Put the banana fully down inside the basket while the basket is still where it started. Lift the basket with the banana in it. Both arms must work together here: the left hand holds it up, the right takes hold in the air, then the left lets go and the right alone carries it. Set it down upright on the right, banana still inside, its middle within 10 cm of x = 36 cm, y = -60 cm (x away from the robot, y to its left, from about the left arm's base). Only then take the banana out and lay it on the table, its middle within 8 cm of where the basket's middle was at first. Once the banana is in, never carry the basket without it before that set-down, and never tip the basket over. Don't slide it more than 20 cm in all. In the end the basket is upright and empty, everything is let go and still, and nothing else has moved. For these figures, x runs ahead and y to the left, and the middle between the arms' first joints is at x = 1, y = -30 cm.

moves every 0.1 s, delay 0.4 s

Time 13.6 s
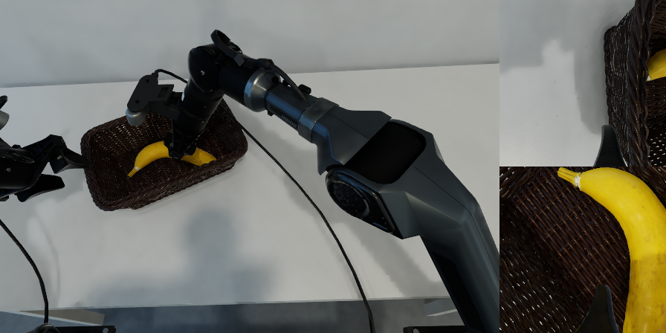C559 R460617338456589508515498599052 L417614320527587542581456538055

R507470463514487493500 L501503501
R507479475511491494500
R506489488506495496500
R507496497504498497500
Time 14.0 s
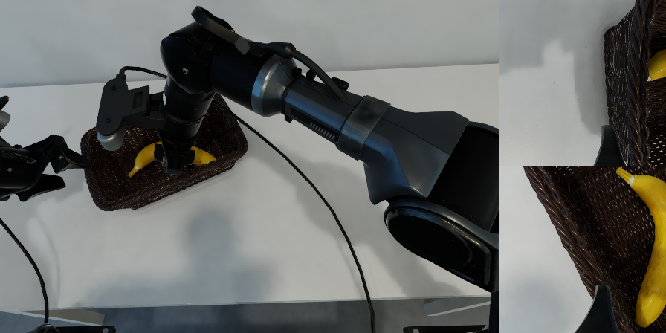C559 R462600319462591516494480598052 L417614320527587542581456538055

R506499501
R505499503
R504498504
R504497504
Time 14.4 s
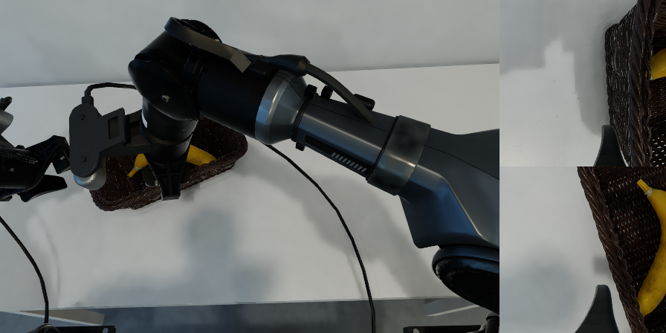C559 R463595312464591520484473595052 L417615320527587541581456538055

R503497503
R502498502
hold
hold
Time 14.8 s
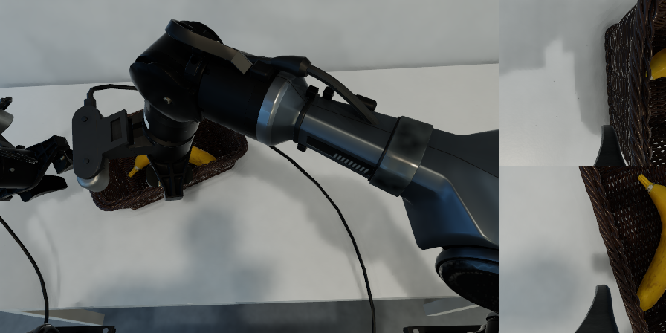C559 R463595312465591521484472595052 L417615320527587541581456538055

hold
L502508507
L504517514500501500500
L508531521
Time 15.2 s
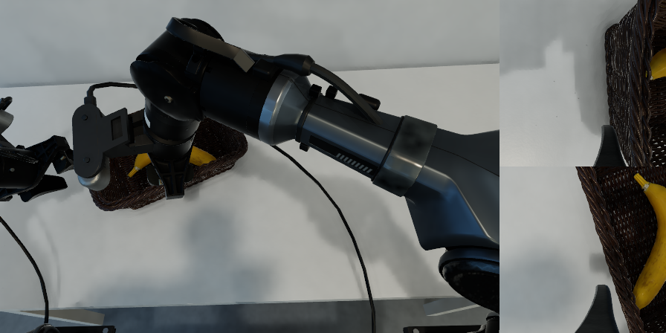C559 R464594313465591522484471594052 L417615320527587541581456538055

L511540524500502500500
L510536519
L508527513
L504514506
L502506501
